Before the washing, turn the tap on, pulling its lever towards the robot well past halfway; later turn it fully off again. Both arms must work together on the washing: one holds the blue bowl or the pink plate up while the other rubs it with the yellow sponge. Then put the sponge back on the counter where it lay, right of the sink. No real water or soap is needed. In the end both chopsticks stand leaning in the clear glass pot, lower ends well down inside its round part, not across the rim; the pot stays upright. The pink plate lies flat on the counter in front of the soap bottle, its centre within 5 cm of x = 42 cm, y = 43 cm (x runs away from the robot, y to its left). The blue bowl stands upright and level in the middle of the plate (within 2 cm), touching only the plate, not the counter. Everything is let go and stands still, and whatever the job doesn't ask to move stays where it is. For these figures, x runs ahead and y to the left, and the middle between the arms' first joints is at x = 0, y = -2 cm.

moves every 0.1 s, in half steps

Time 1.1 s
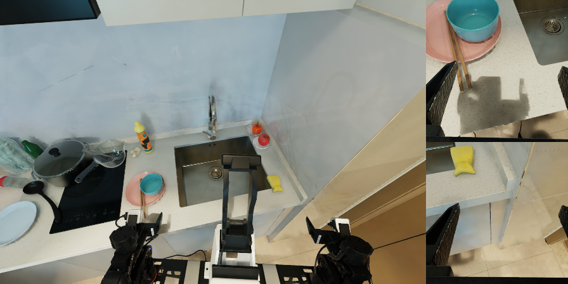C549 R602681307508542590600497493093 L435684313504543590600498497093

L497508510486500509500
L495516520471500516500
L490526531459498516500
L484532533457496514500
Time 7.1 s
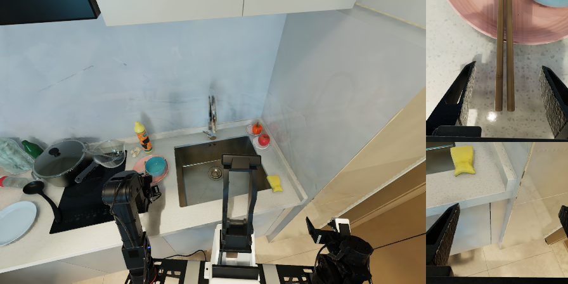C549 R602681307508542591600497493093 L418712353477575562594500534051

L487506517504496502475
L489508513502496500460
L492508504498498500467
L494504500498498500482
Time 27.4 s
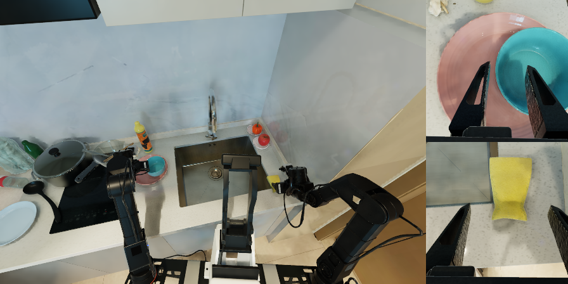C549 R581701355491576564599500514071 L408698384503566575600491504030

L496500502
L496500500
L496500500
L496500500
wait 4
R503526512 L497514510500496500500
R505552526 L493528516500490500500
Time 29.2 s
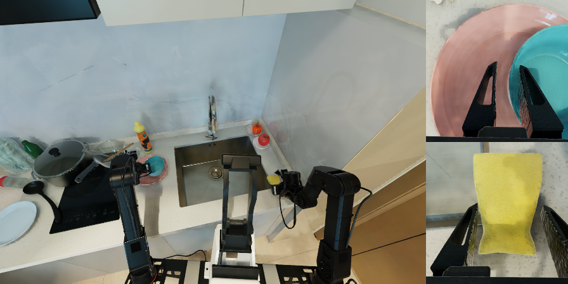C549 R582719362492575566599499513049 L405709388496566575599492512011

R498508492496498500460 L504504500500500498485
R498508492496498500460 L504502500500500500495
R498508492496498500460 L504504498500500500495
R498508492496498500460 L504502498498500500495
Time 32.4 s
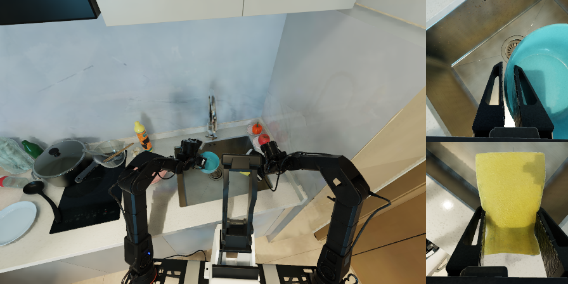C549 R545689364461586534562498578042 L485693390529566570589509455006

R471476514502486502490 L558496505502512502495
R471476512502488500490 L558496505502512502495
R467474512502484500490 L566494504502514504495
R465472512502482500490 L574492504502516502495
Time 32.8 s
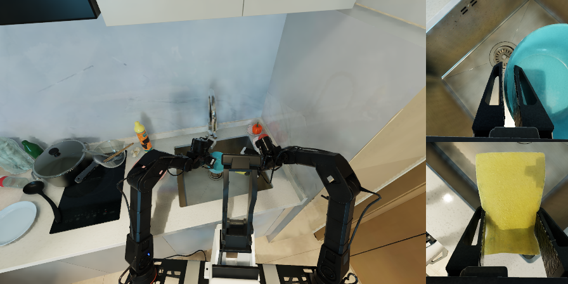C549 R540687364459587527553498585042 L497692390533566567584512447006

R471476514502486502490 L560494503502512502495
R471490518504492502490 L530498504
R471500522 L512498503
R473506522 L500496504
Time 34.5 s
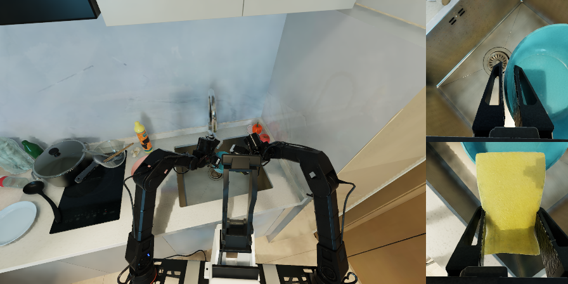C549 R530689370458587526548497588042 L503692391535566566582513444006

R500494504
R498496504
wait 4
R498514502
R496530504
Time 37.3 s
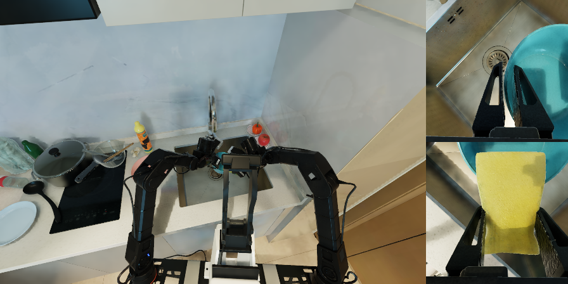C549 R526691369458585531557498582042 L503693391535567566581513443006

R506510500498492496490
R523510523500474496490
R536510542500472494490
R541510554502474492490
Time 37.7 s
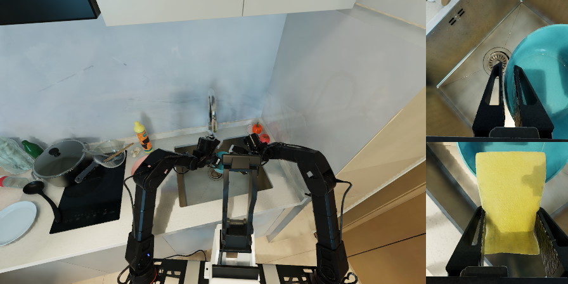C549 R529691373454585525542496591042 L503692391535566566582513444006

R526512527500492494490
R510514499498510496490
R492516464494524498490 L500504496
R481516447492530500490
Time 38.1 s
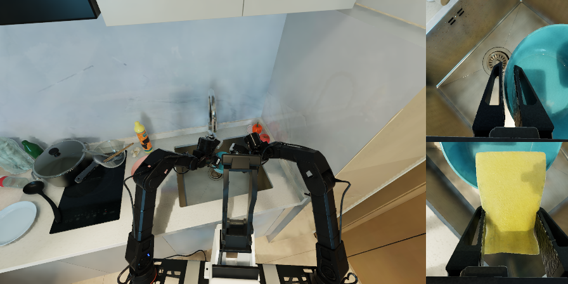C549 R529691374456585529551497586042 L503692391535567566581513443006

R483516451492516498490
R486514463494506498490
R488512473494508498490 L500496504
R518488461496516498490 L500496502
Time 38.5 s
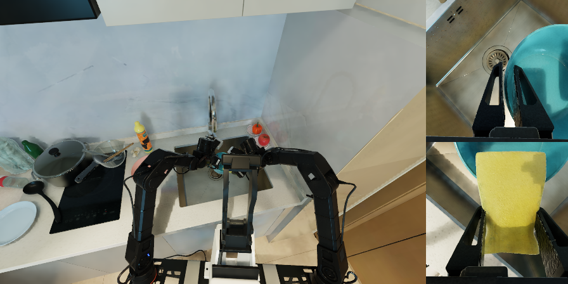C549 R527692368459585532560499580042 L503693390535567565581513443006

R545466449496522498490 L500496502
R540472460496512498490 L498496504
R517490483
R502506494 L500510496
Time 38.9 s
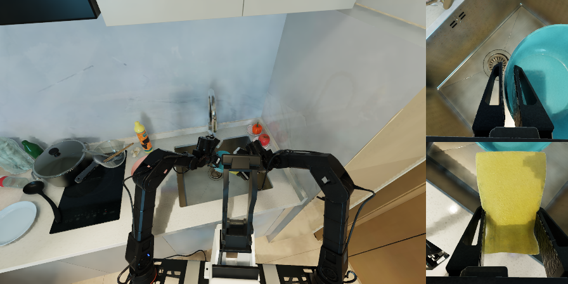C549 R532687363462586534566500575042 L503691391536565567582513444006

R502508496 L500510494
R500504498 L500510496
R500504498 L500508498
L500506498
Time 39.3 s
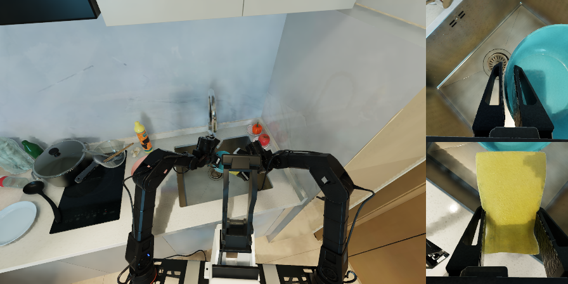C549 R532688363462586534566500575042 L503691391536566567582513444006

L500504498
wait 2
R516506499500508500490 L470502498500494498495
R532512498502514502490 L440504495498488496495
R544514498504518500490 L420502496498486496495
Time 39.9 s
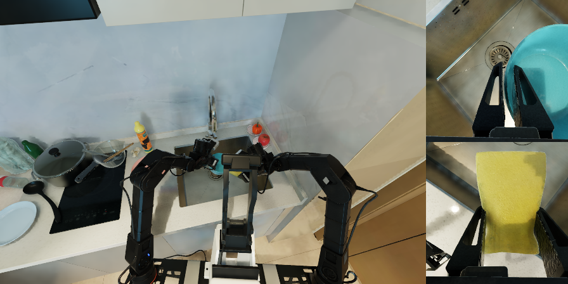C549 R535690362463586536570500572042 L497694390533567566584511447006

R532506502504512500490 L446488503502490496495
R530506500502512502490 L446486503504490496495
R536510500502516502490 L438492499502488494495
R544512498504518500490 L418496497500484496495
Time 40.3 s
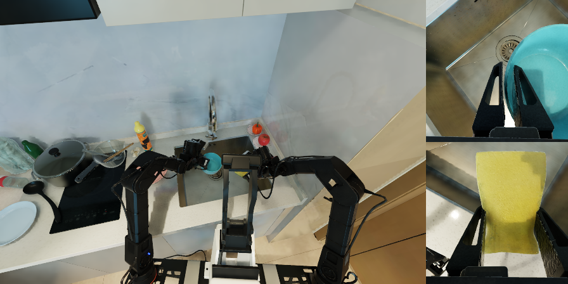C549 R541692362466585541576500564042 L485694389530567568588508453006

R530506500504512500490 L446492499502490498495
R530506500502512502490 L448490499502490496495
R536510502504516502490 L438494499502488494495
R544512500504518502490 L418496499502484496495
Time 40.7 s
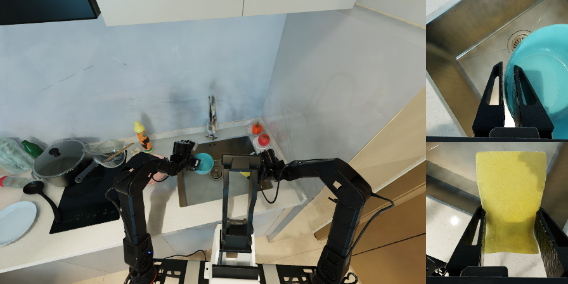C549 R547695362469584545582499557042 L473695389526566570591506460006

R530508498502512500490 L446494499502490498495
R530506500502512500490 L448492499502490498495
R536508502504516502490 L438494497502490494495
R546512499504520502490 L420496498502484496495
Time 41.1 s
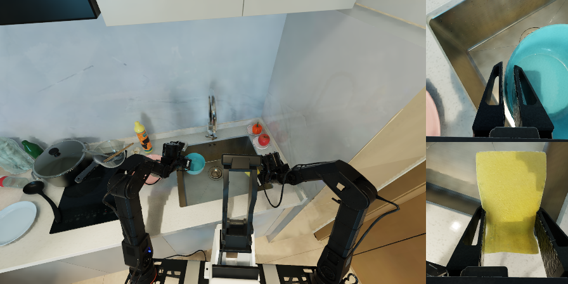C549 R553697362473583549587499549042 L462695388523566572594503467006

R532508498502512500490 L446494499502488498495
R530508498502512500490 L450494499502490498495
R536508502504516502490 L438496497502490496495
R546512499504518500490 L418498497500484496495
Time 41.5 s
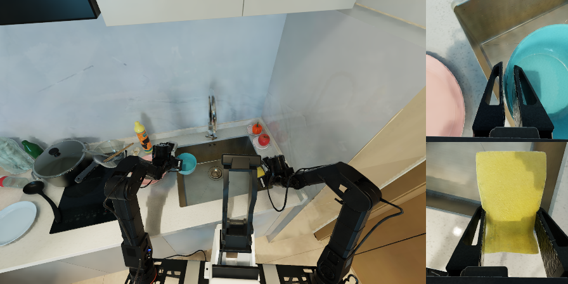C549 R560699361477582553592499540042 L450696387519566573596501474006

R532508498502512500490 L446494499500490498495
R530508498504512500490 L448494499502490498495
R536508502504516502490 L438496497502490496495
R544512500504520502490 L418498497500484498495
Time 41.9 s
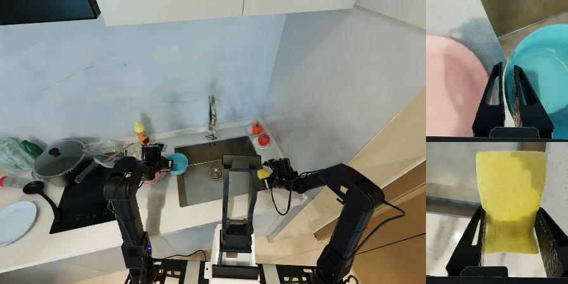C549 R566702361482581556595500531042 L439696387515566574598498481006

R530506500502512500490 L448498499500488498495
R528508498502512500490 L450498499502490498495
R536510500504516502490 L438498497500490496495
R544514498504518500490 L418502497500484498495
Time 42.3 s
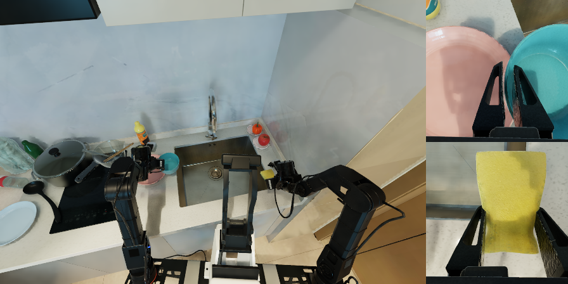C549 R572704361487579559598500522042 L427696386511566575599496488006

R530508498502512500490 L448502497500490498495
R524512501502508500490 L448504497500490498495
R528520502502508500490 L436502498500488496495
R532528500500510500490 L418504497498484496495
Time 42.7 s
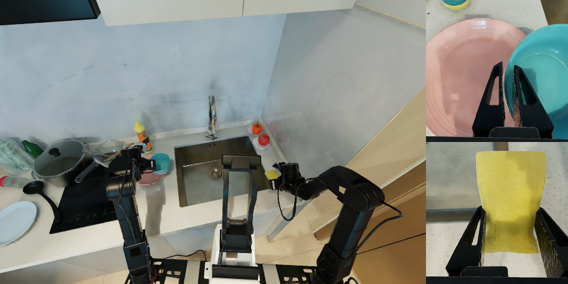C549 R577706361490578561599500516042 L416696385507566575600494496006

R522522499500506500490 L448502501500490498495
R518526501 L450514503500492500495
R518532503 L446522503500494498495
R522538501 L438526503498492498495
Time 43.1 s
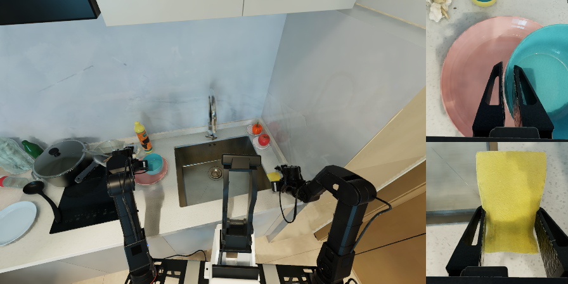C549 R580712362491578562599501514041 L405699385504566575600492501006

R516532499 L456532504
R510522501 L470532506
R506516500 L480532505
R506512502 L482526505
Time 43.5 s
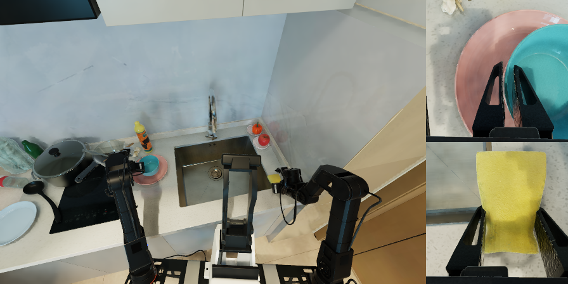C549 R582716362491578562599500514041 L400705386503567574600491503006

R506510502 L486520505
R506506502 L490512505
R504508500 L494510502
R502508500 L496510502
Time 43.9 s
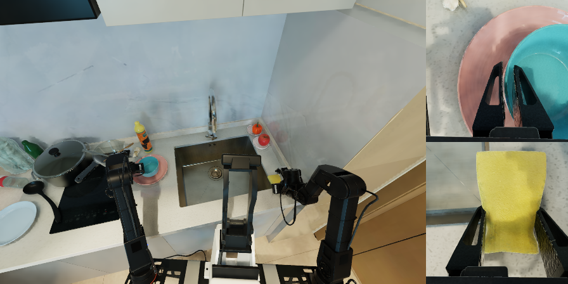C549 R582718362491578562599500514041 L399707387503567575600492503006

R502510500 L496514502
R502510500 L496516500
R502508500 L498514500
R504506498498502500527 L500506500500500500525
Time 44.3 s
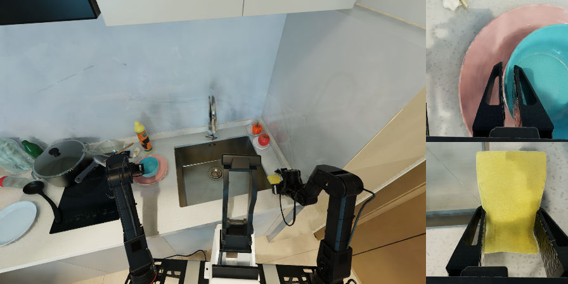C549 R582719362491578562599500514043 L398709387503566575600492503009

R504506498498502498527 L500504498500500500525
R504504498498500498522 L500504498500500500518
R502504496498500498505
R502504496
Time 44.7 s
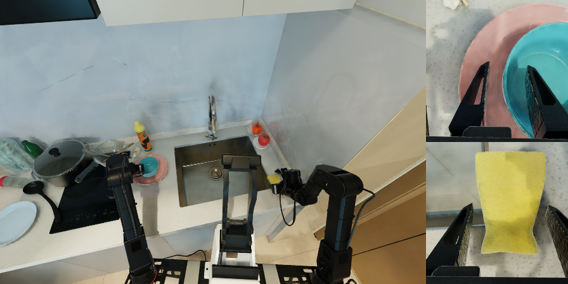C549 R582719363491578563599500514067 L398709387503566575600492503030

R502504496
R502504496
R502504498
R502504498
R502502498
R500502496
R500502498
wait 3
R501464490 L508460496
R501426482 L516420491502498498500
R497410482506500504500 L539416510510496497500
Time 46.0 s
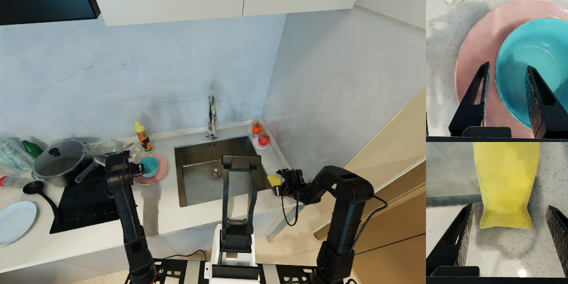C549 R584714357493581558599499513067 L400704385503567574599490505030

R491412490514500505500 L558436529516496497500
R491426482512500503500 L576464530512500493500
R489434475510500503500 L577480524510498491500
R489434475512498503500 L576482526510498491500
